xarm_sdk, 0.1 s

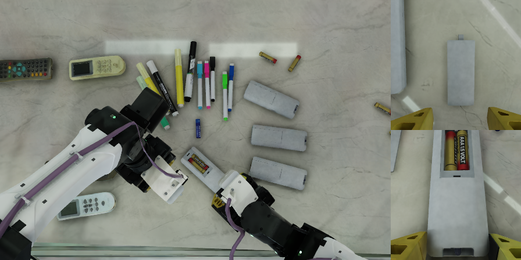R 185 -59 14, 52 53 -67, 72 -70 1, 44. L 220 87 45, -23 -25 -94, -75 66 1, 40. Camera 151 -1 847, 20 1 -98, 0 -100 -1
right.set_servo_cartesian([185.2, -58.5, 13.8, 179.5, -48.3, 46.2])
right.set_gripper_position(404)
left.set_servo_cartesian([219.7, 87.1, 44.7, 179.6, -19.9, -131.0])
left.set_gripper_position(363)

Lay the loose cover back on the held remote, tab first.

right.set_servo_cartesian([185.2, -58.4, 14.0, 179.5, -48.3, 46.1])
right.set_gripper_position(319)
left.set_servo_cartesian([219.8, 87.6, 39.1, 179.3, -18.2, -131.3])
left.set_gripper_position(366)
